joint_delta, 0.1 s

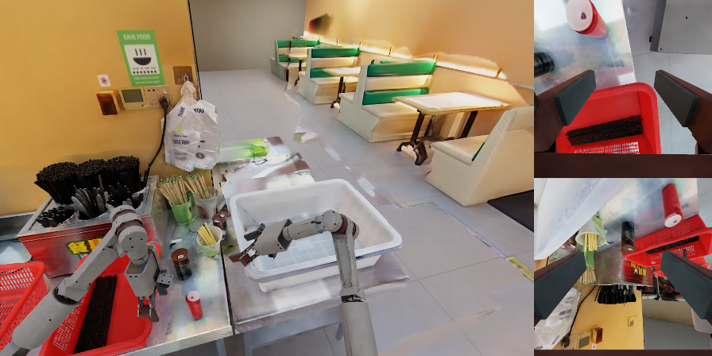R joints 128 -115 -83 -76 19 88 122, 620 81 234, 32 70 -64, -91 41 0, 78. L joints -113 -79 130 -118 -29 126 35, 490 287 156, 0 0 -100, -100 -4 0, 65. Torso joints 632. Base. Head 0 34. Camera 108 1 817, 84 0 -55, 0 -100 1

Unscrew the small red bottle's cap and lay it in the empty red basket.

L500500500500500500500501 B507494494
